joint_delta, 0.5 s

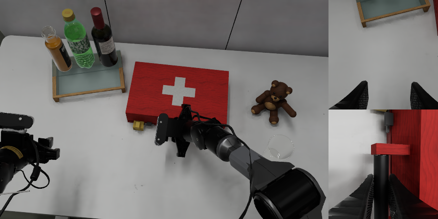R joints 36 115 -67 11 18 -67, 360 -13 54, 33 38 -87, 94 -2 35, 15. L joints -5 48 -39 2 46 -2, 233 296 225, 58 -2 -81, -3 -100 0, 43. Camera 4 -22 954, 42 4 -91, 10 -99 0

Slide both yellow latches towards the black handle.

R496507497501504495515 L500500500500500500499
